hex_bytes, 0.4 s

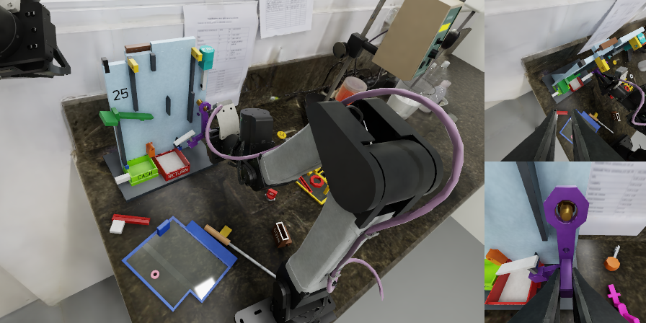R 14 483 508, -54 40 74, 80 0 60, 12. L -221 256 358, 20 78 60, 95 -30 8, 17. Camera 597, 15 74 66, 98 -20 0

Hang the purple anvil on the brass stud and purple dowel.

7D9801812800800800FFF800800800800800800D1D
